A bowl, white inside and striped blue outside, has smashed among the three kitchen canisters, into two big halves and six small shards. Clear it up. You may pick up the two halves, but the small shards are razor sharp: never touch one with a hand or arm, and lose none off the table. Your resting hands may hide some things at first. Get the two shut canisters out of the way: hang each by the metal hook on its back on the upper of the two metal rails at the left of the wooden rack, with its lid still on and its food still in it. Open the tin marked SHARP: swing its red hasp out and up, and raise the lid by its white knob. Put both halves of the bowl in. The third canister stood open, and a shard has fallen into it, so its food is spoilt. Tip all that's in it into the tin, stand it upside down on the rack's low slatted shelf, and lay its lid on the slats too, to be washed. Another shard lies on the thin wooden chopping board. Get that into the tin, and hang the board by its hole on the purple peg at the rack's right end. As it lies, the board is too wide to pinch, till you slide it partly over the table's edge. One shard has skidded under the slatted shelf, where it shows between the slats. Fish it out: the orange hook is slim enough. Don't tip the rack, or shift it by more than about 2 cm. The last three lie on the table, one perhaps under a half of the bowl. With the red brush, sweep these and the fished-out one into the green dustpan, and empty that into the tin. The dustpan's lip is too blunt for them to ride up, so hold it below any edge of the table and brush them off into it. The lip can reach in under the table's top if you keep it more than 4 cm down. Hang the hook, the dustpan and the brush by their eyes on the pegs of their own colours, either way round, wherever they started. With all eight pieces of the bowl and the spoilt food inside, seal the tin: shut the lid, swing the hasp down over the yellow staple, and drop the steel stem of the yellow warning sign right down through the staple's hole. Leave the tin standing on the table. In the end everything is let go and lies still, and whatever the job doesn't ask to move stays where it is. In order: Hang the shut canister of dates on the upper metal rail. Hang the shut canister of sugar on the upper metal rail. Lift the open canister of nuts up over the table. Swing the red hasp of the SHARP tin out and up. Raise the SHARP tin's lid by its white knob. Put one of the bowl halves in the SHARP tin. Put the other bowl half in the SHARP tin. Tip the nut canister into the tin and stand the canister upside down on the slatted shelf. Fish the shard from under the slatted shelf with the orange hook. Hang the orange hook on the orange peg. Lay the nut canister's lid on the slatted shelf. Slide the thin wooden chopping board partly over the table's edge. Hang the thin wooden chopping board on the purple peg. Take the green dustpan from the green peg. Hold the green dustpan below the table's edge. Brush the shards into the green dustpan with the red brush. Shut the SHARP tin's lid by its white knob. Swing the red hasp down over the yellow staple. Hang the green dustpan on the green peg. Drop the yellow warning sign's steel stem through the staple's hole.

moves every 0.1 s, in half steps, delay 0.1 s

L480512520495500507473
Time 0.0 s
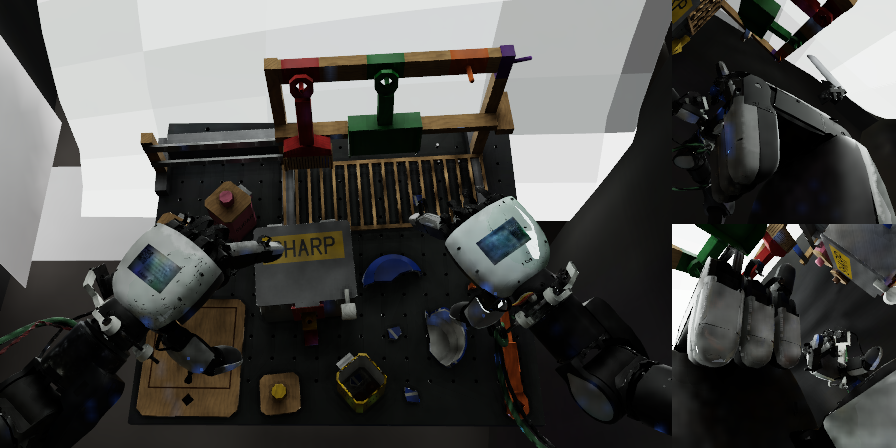C565 R527686325422562496542548423096 L473672308586549489536456583099

L467526538488500511473
L455532551486498515482
L454534554488500516494
L456534553488500516500
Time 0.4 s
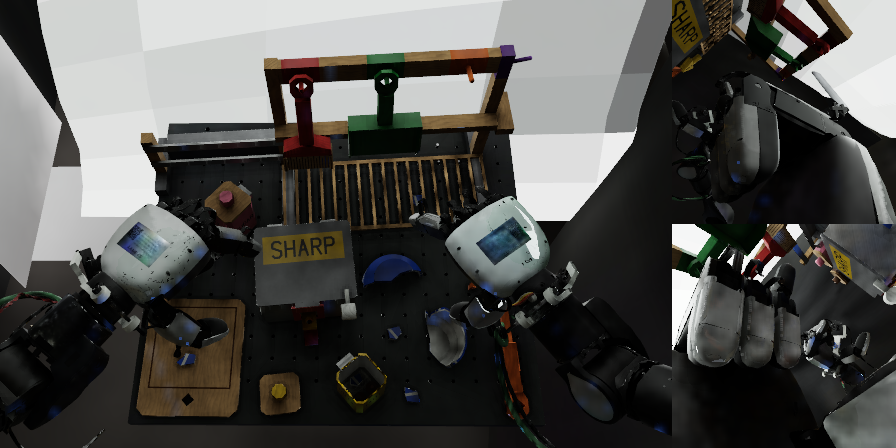C565 R527686325422562496542548423096 L465676316582555484539467586074

L456534553489500518500
L456534553489500518500
L457534554488500516500
L469526541492500512500
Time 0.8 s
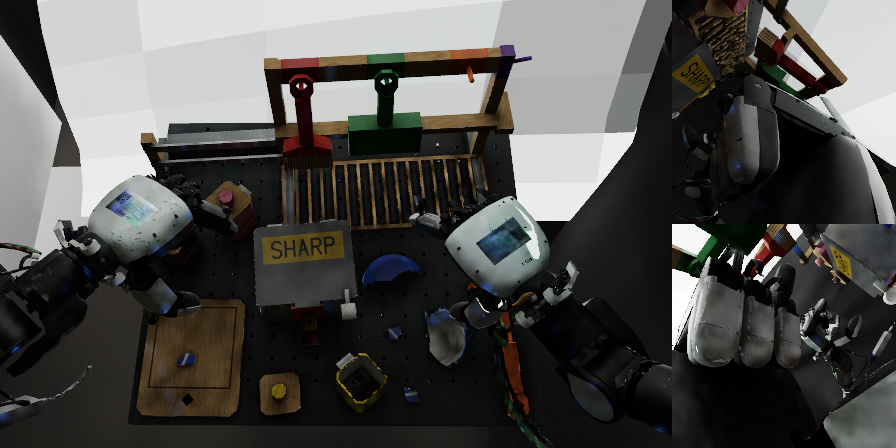C565 R527686325422562496542548423096 L456682325576561478542480589074

L471526539495500512500
L468528542489502512500
L469530546491502514500
L468528545495500515500
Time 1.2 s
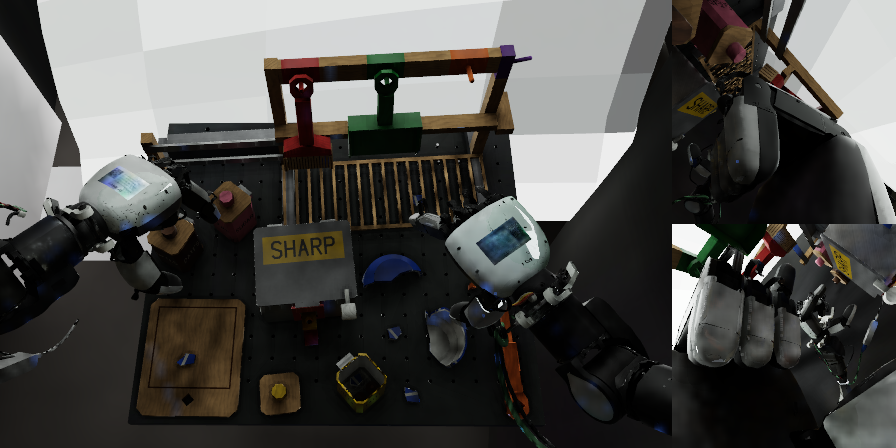C565 R527686325422562496542548423096 L449687333571566474543489590074

L478522533494502511500
L486518526494502508500
L490516522497502505500
L495514518497502505500
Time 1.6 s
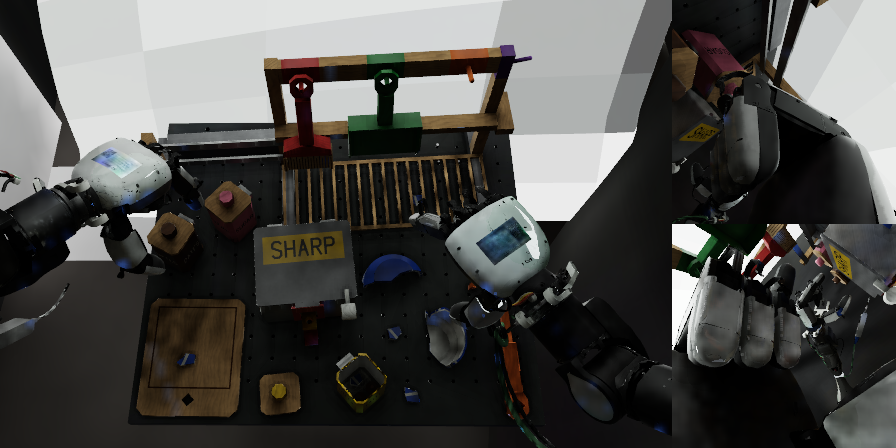C565 R527686325422562496542548423096 L444690338567569472543495590074

L498512513
L499510511497502503500
L500508508
L498510510497502503500
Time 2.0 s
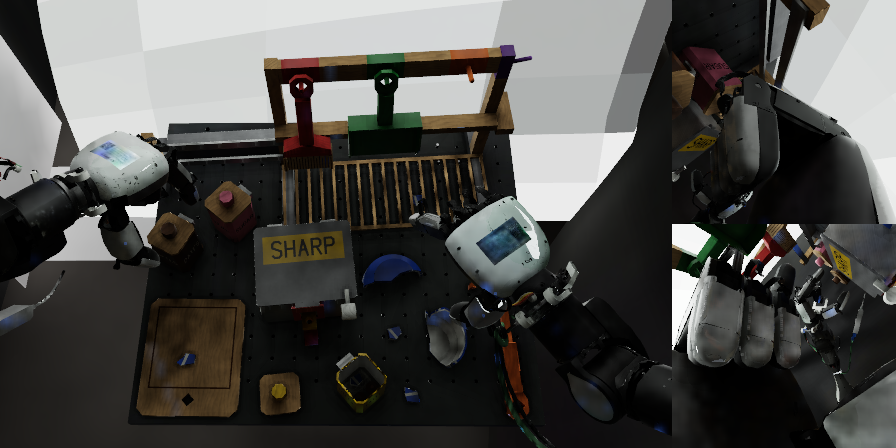C565 R527686325422562496542548423096 L442691341565570471543497590074

L498510510497502503500
L503508506
L507504502
L509502498
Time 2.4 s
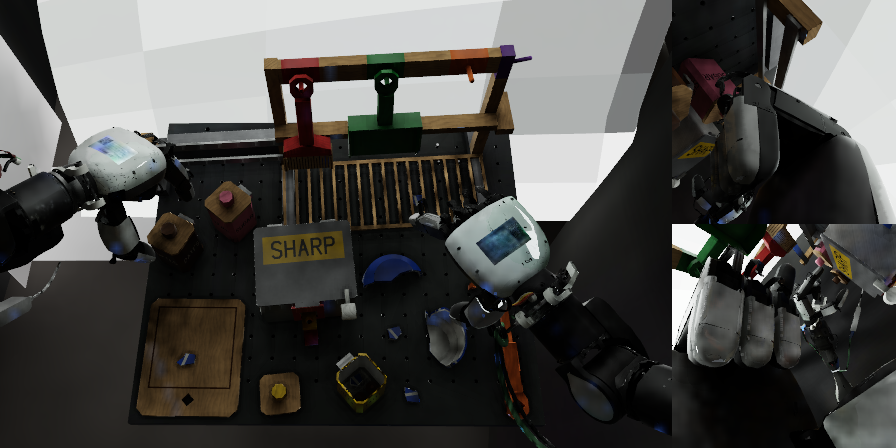C565 R527686325422562496542548423096 L441692342564571470543499590074

L509502498
L509502498
L507502499
L507502499
L509504498
L509504498
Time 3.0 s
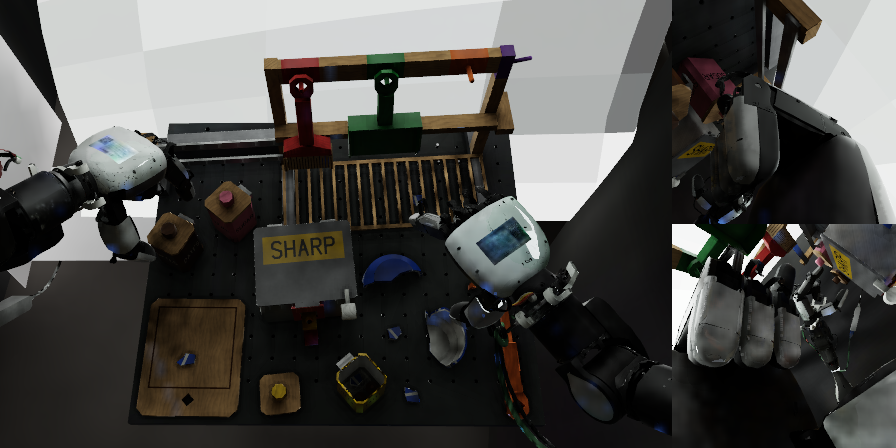C565 R527686325422562496542548423096 L441692342564571470543499590074

L509504498
L507504496
L507504496
L507504496
L506504497
L507518496
L510530496497504500500
L510536493
L507530496
L507524496
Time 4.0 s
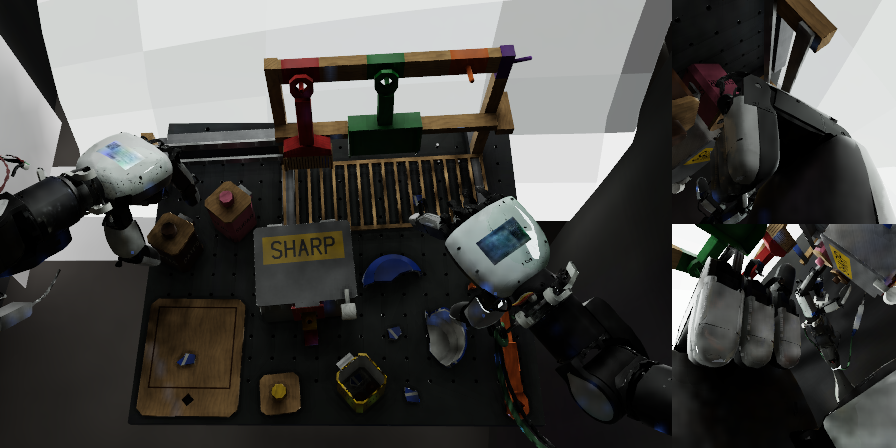C565 R527686325422562496542548423096 L442696342564571469544499590074

L506522497
L504522496
L504520496
L507520496
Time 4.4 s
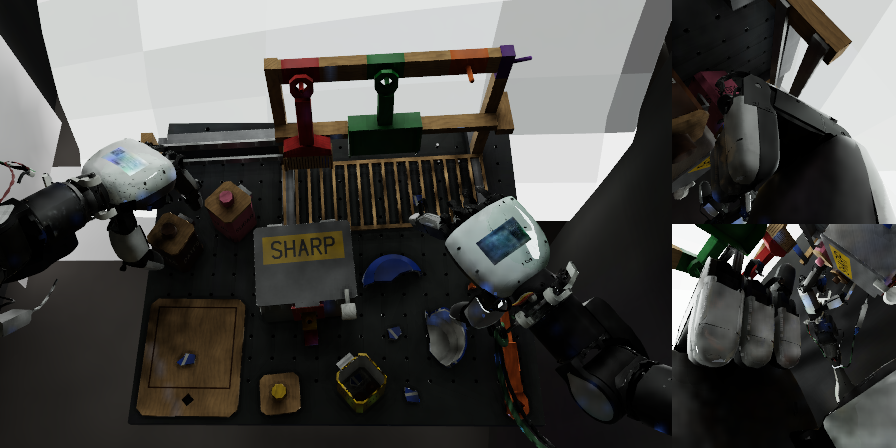C565 R527686325422562496542548423096 L442700342564571469544499590074

L506516497
L506510497
L504506496
L503504497
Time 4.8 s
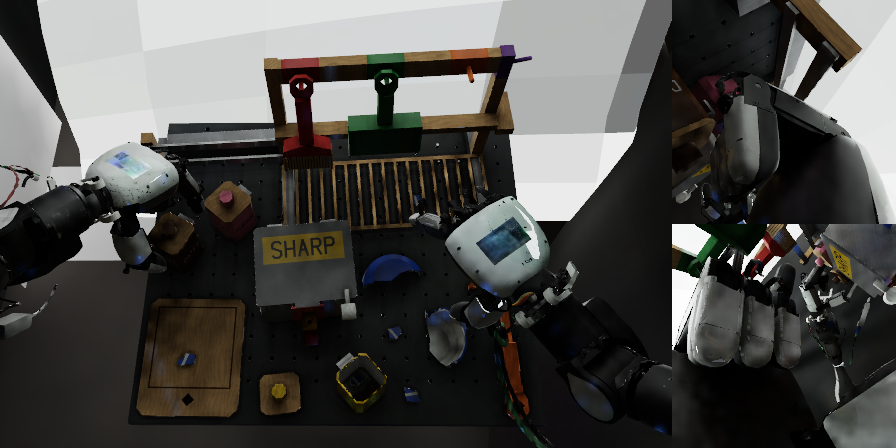C565 R527686325422562496542548423096 L442701342564570469544499590074

L503504497
L503504497
L503504497
L503504497
L503504497
L503504497
L503504497
L503502497
L503502497
hold
L501502499500502500460
L501502499500502500460
L501502499500500500460
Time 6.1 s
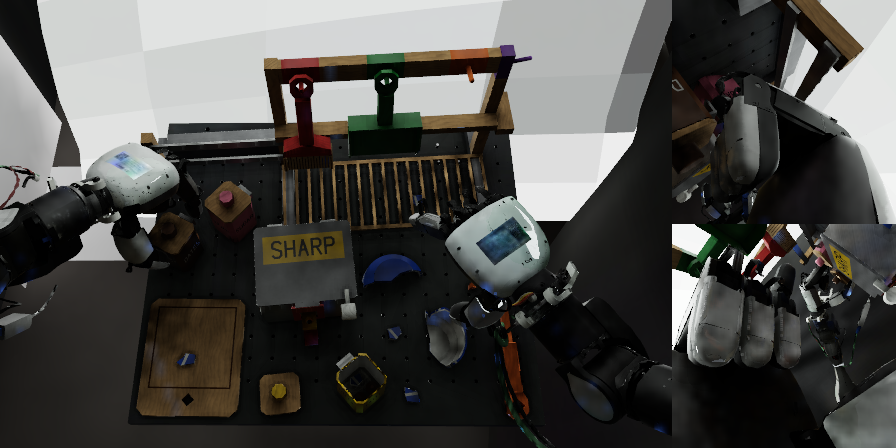C565 R527686325422562496542548423096 L442701342564570468545499589057

L501502499500500500460
L501502499499500501460
L500502500499500501460
hold
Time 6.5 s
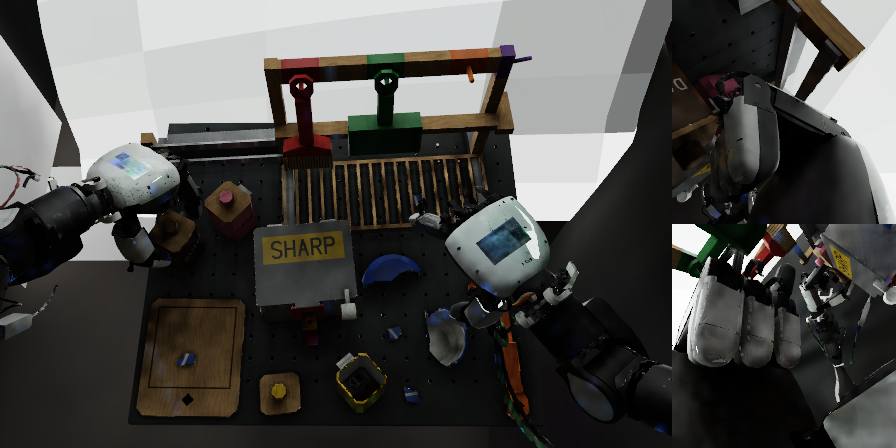C565 R527686325422562496542548423096 L442701342564570468545500589056

hold
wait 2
L501474499
L503448500
L495434497506496497490
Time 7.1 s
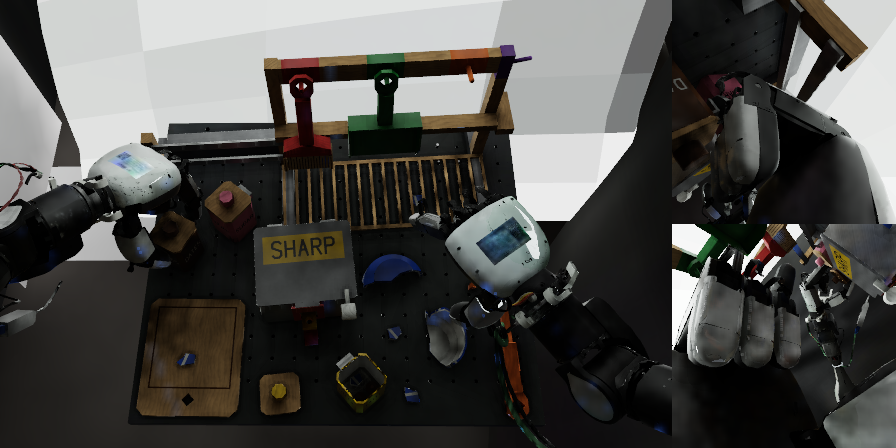C565 R527686325422562496542548423096 L444699341562570466546502589056

L482428495511490498490
L482434524516478497490
L488438562520468495490
L493442573517460492490
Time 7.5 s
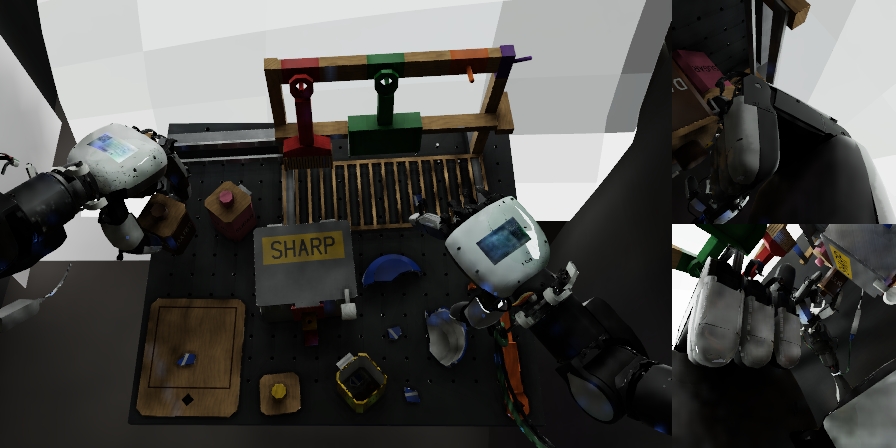C565 R527686325422562496542548423096 L440686347566573483534492594056

L498444569513460494490
L501450552505462493490
L503456543496462493490
L508466517485466495490
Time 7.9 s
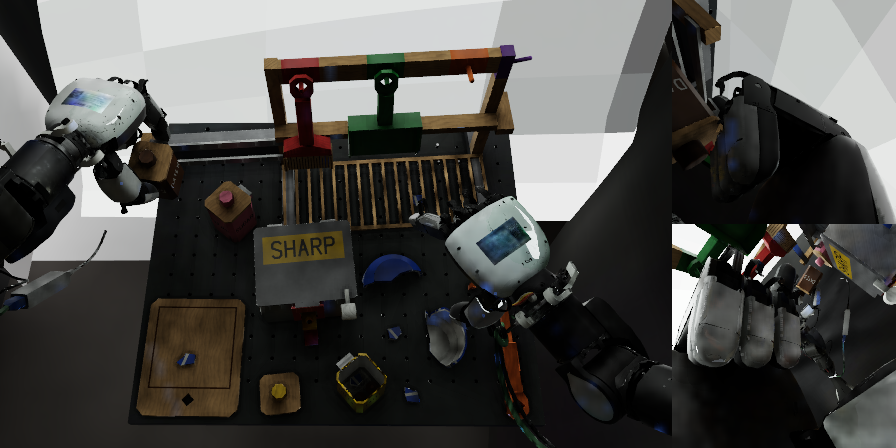C565 R527686325422562496542548423096 L439677358570571505507487599056

L514474498475472496490
L531498486464482487490
L537520491464494489490
L526526509479498492490
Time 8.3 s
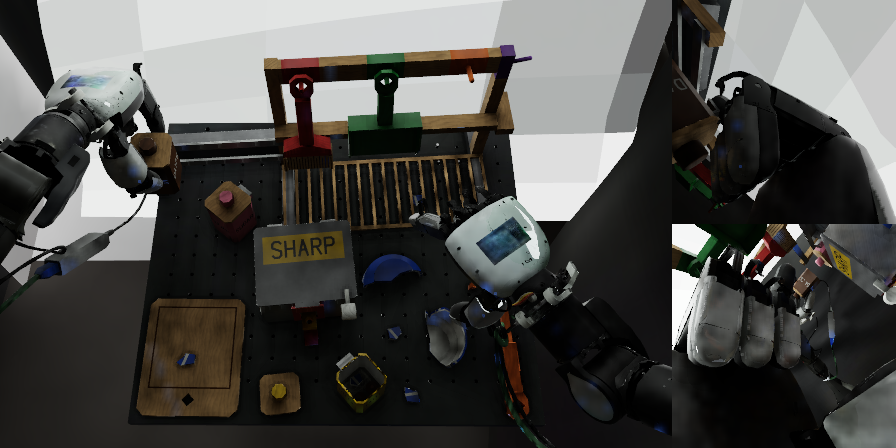C565 R527686325422562496542548423096 L441677357570572499495507600056

L512522519492498494490
L500518521
L496518517
L496514514
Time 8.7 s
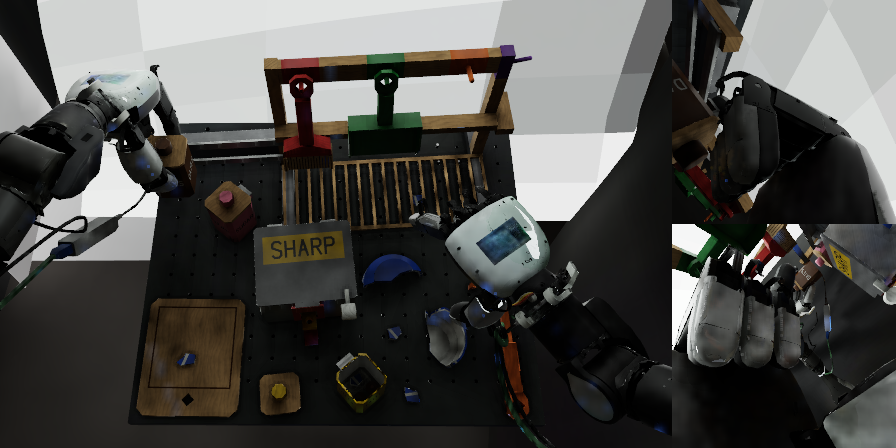C565 R527686325422562496542548423096 L442681360571570496494511599056

L501510513
L502510511
L499510511
L499510511
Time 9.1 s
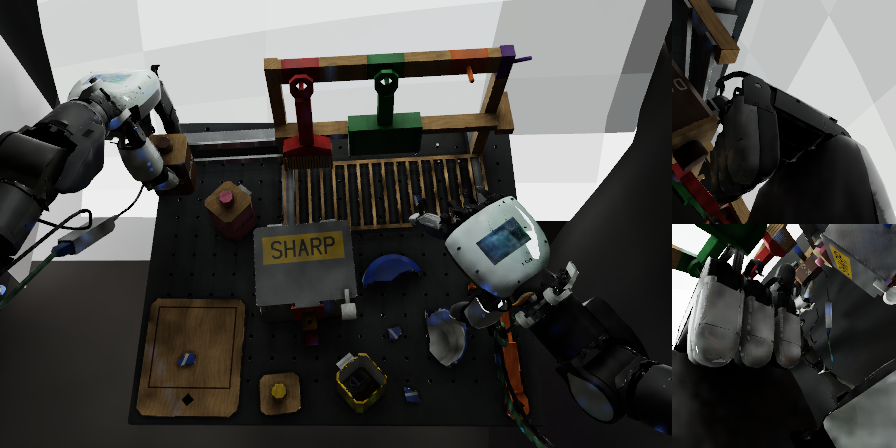C565 R527686325422562496542548423096 L442684362571570496495511599056

L500506508
L501500504
hold
hold
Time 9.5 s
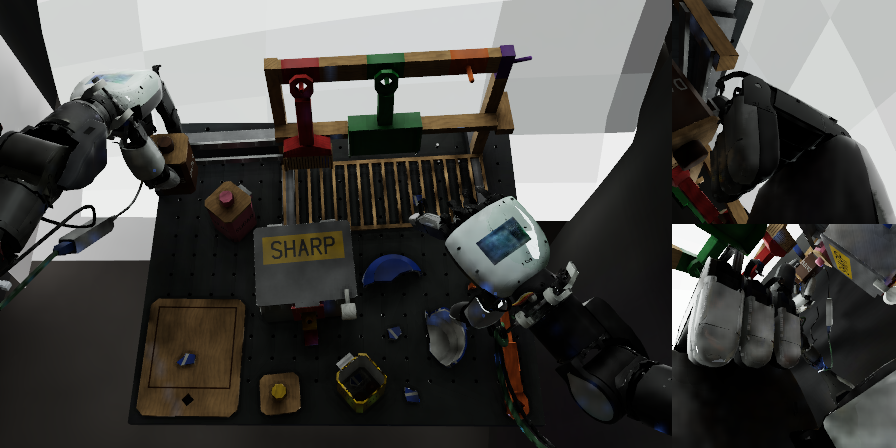C565 R527686325422562496542548423096 L442685363571570496494511599056

hold
L498502507
L495504512501496499490
L498506515503494497490
L498506515501494499490
L499508511
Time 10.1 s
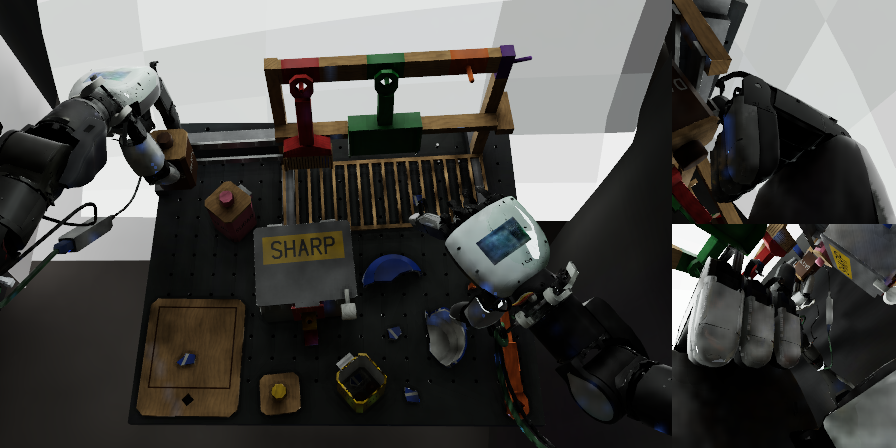C565 R527686325422562496542548423096 L441685365572569499491510599056

L500510506
L501512501503500500490
L501510501
L499512501507502502490
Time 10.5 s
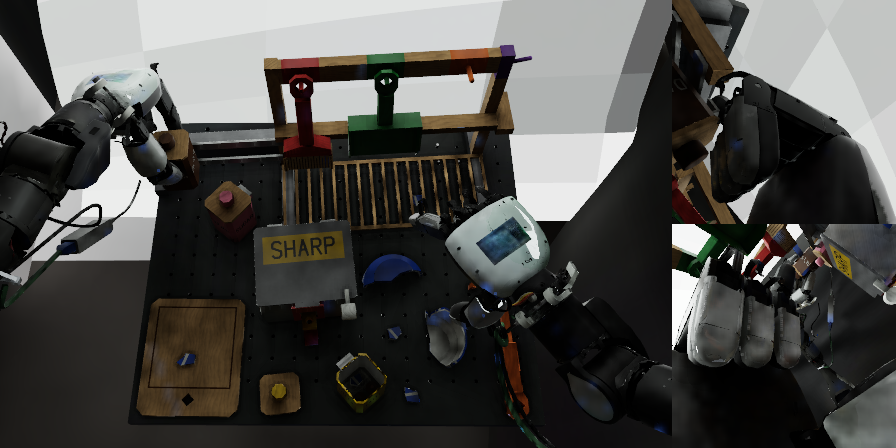C565 R527686325422562496542548423096 L442688366572569500491510599056

L499512501508500500490
L497510503508502500490
L496508501508502503490
L496506501506500500490
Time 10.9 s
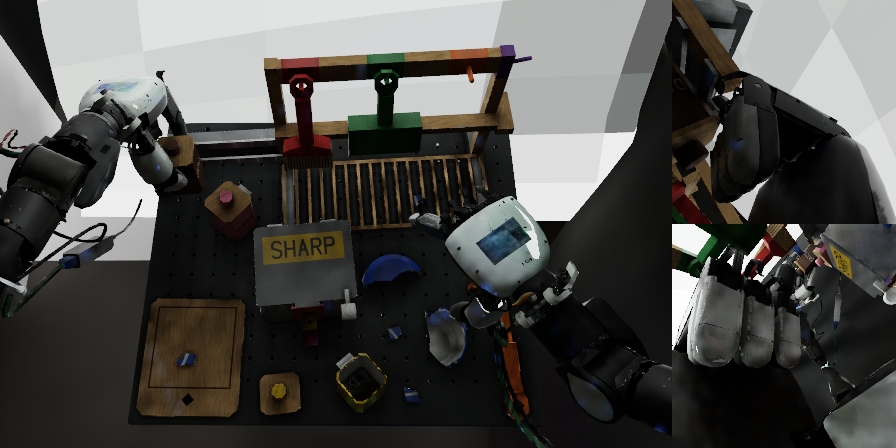C565 R527686325422562496542548423096 L443691365574568503490507599056

L491506502508502506490
L494504503507500502490
L493504501507502505490
L493504501505502503490
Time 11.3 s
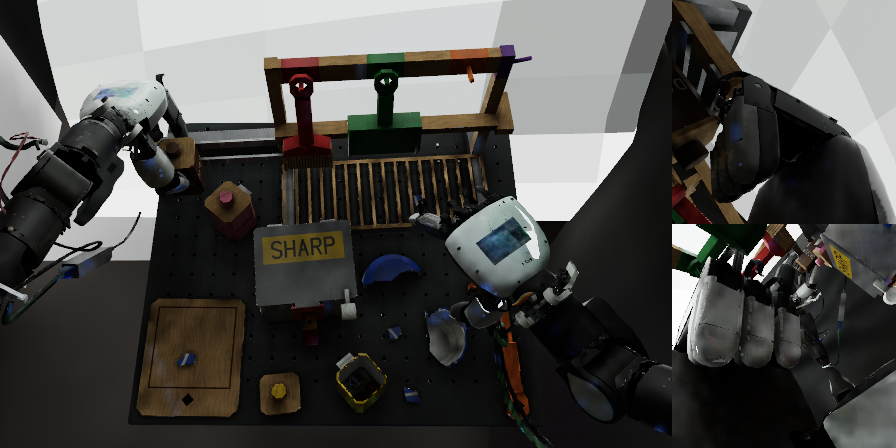C565 R527686325422562496542548423096 L443692366573568505490503599056

L493504498
L494502500
L494500500
L494500500
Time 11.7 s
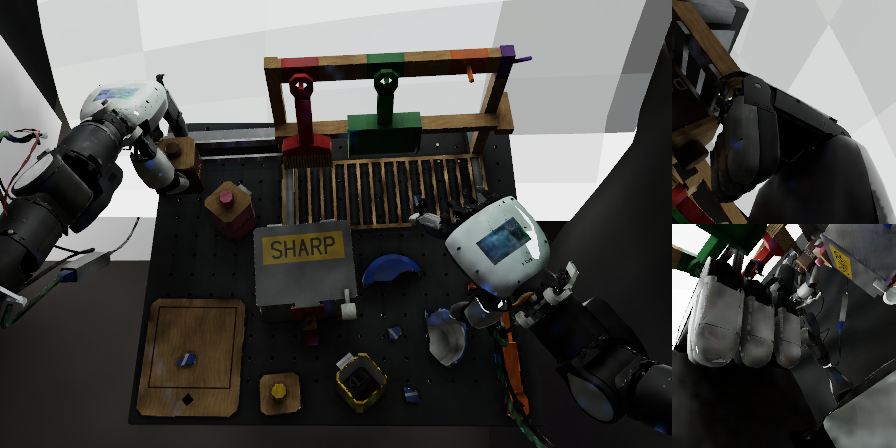C565 R527686325422562496542548423096 L443692366572569505491501600056

L494500500
L494500500
L494500500
L494498500
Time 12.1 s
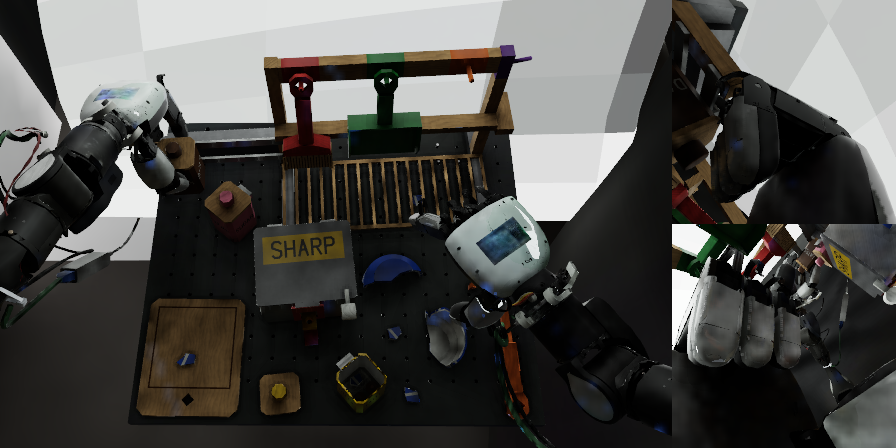C565 R527686325422562496542548423096 L443692366572569505492501600056

L494498500
L494500500
L494500500
L494500500
L494500500
L492500500499498501523
L490500501500498503523
L492486500500498500518
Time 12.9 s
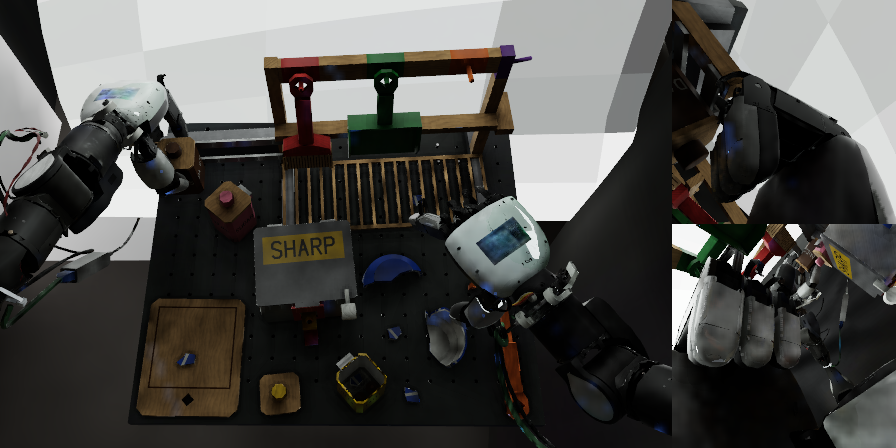C565 R527686325422562496542548423096 L442692366572569505492501600062

L494474500500498500511
L497454500499498499507
L501442499499500496506
L517448483499508499505
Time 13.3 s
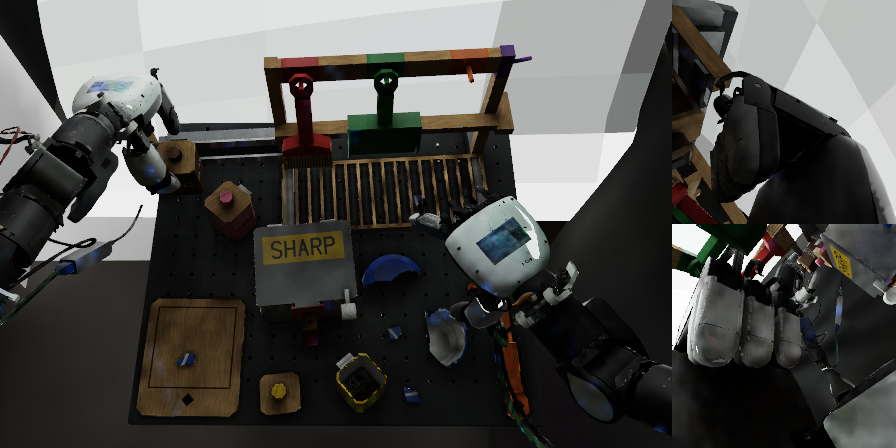C565 R527686325422562496542548423096 L441686366570572504493501600068

L523464469498516510500
L528482456498524518500
L534490454499528520500
L532498455498528518500
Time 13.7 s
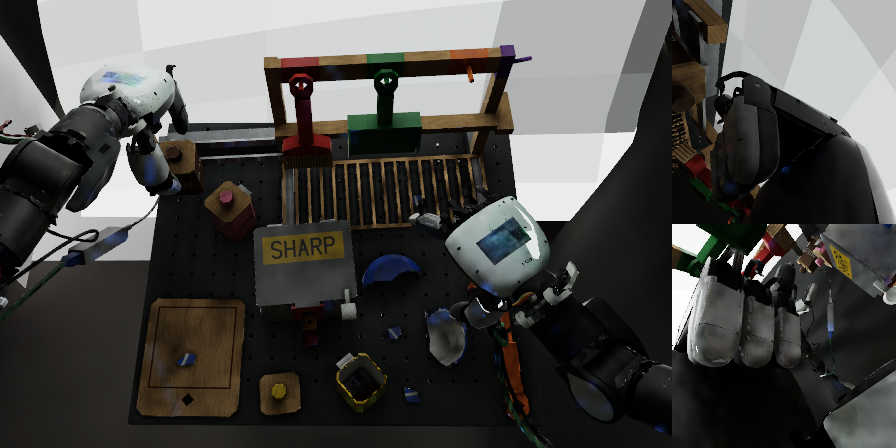C565 R527686325422562496542548423096 L446681359560580494508502600069

L528500456498528518500
L524510467499528514500
L521518479501528513500
L522522486501524513500
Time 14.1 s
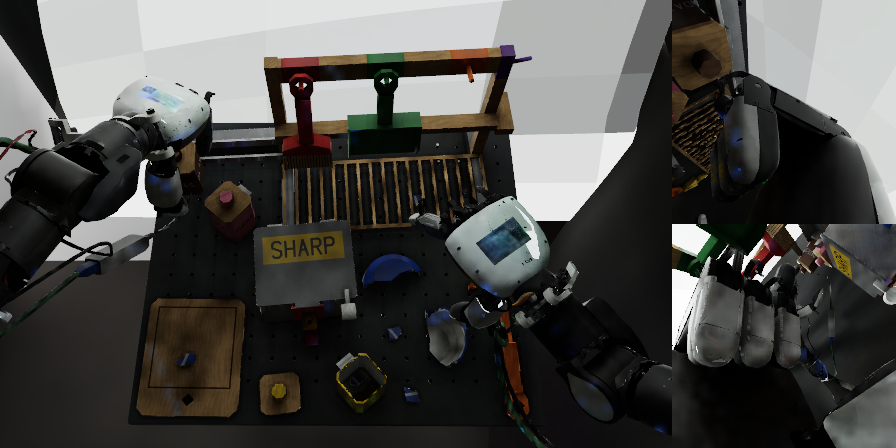C565 R527686325422562496542548423096 L450682353546587484529503596069

L522524488502524511500
L527524492504528513500
L530522492504526510500
L529520496505524509500
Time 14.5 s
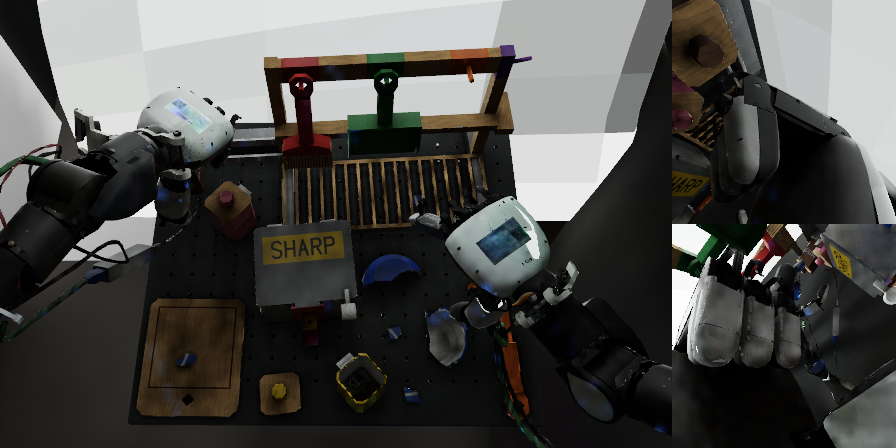C565 R527686325422562496542548423096 L454687352531593479546504589069

L526520499507522507500
L517514498503512503500
L514512498503508503500
L511510503507512505500
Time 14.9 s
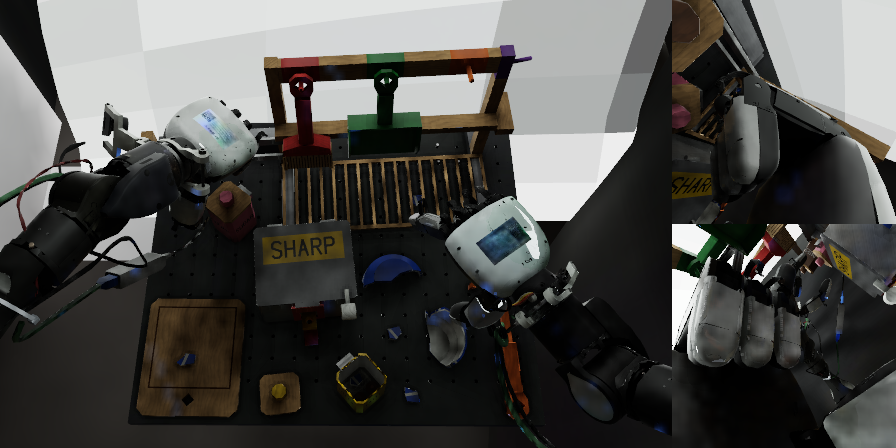C565 R527686325422562496542548423096 L457689352524595481556503583069

L514510501507512505500
L516512499505510503500
L514510504508512506500
L517512501505512506500
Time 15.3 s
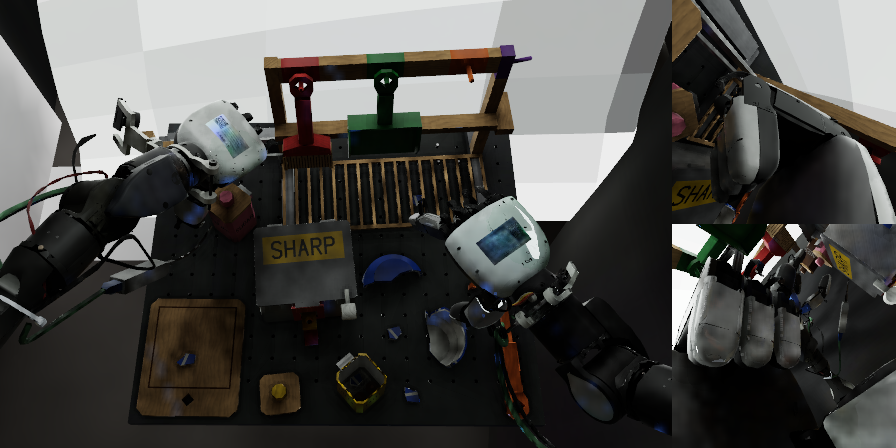C565 R527686325422562496542548423096 L459691353517597485563500577069

L513508499503508503500
L507506496
hold
hold
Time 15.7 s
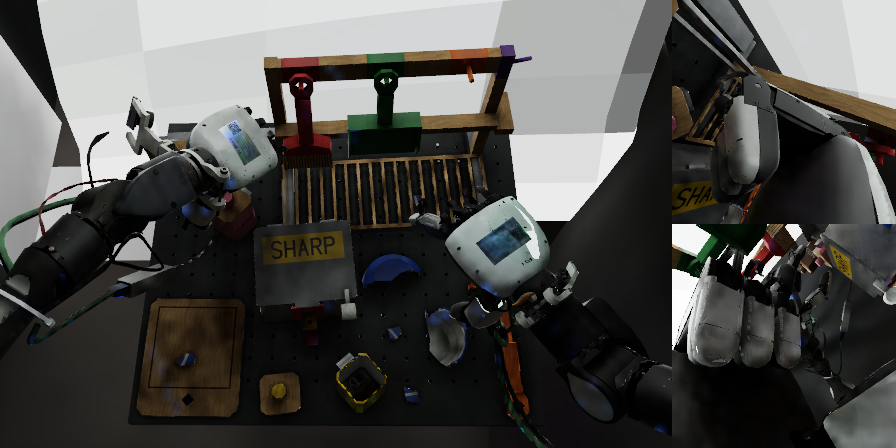C565 R527686325422562496542548423096 L461692353516598486566500575069

hold
hold
L497516500
L499528501
L499532499496496498500
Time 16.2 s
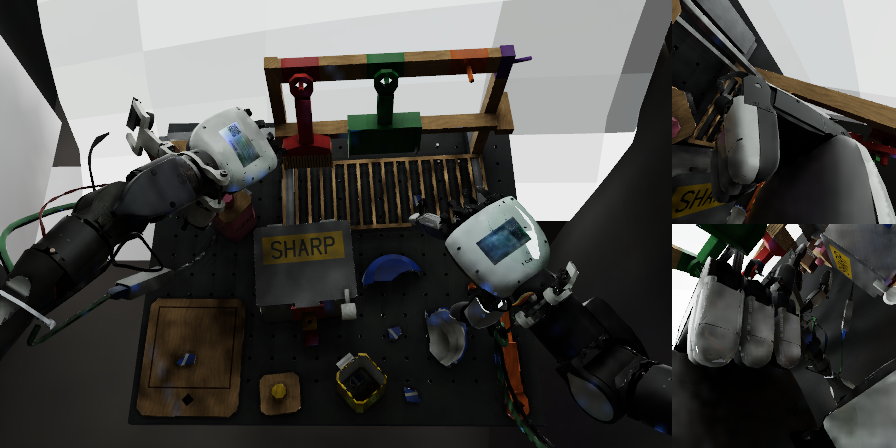C565 R527686325422562496542548423096 L460694354515598487567500575069

L501524499
L503518500
L503518500
L501518499
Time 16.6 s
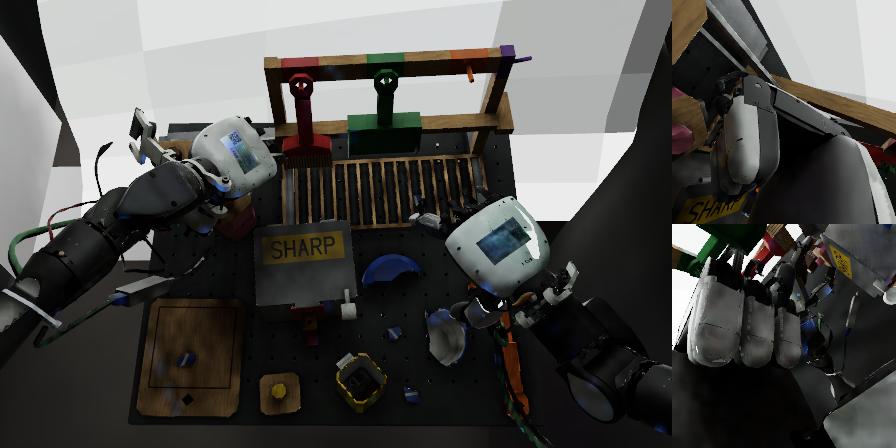C565 R527686325422562496542548423096 L460698354515598486566500575069

L501518499
L501516499
L503512500
L503506500
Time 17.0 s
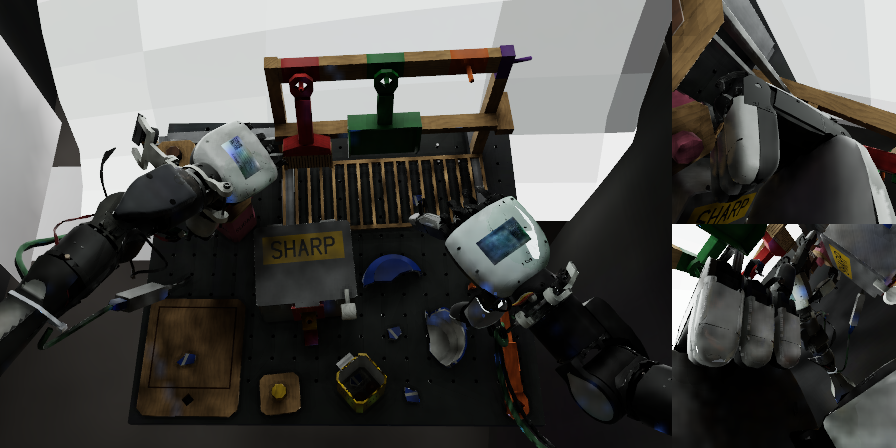C565 R527686325422562496542548423096 L460701353516598486566500575069

hold
hold
hold
L503500500500500500460
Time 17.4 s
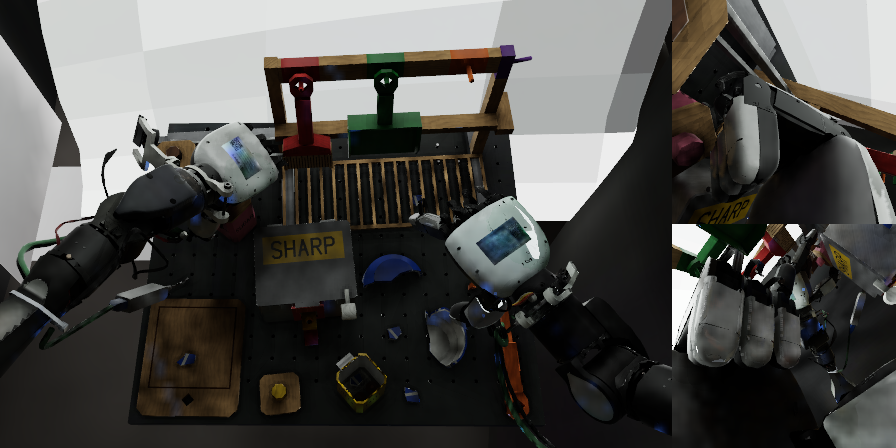C565 R527686325422562496542548423096 L460701354516598486565500576069

L501500499500500500460
L501500499500500500460
L500500500500500500460
L499500501501498501460
